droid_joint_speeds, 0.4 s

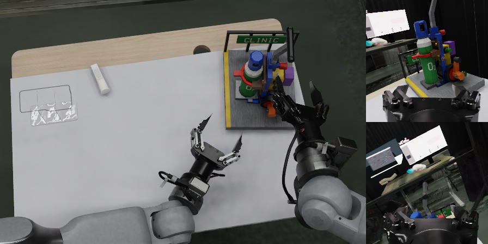R joints -50 20 -6 131 86 16 53, 534 -277 282, 97 -7 -25, -17 -89 -42, 87. L joints 9 -66 73 -96 -50 -6 -47, 516 -138 96, 80 -56 -22, -60 -77 -19, 87. Camera 107 29 1270, 35 -5 -94, -14 -99 0

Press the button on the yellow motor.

[-0.03, -0.03, 0.00, 0.03, 0.00, 0.03, 0.01, 0.00, 0.00, 0.00, 0.00, 0.00, 0.00, 0.00, 0.00, 0.00]
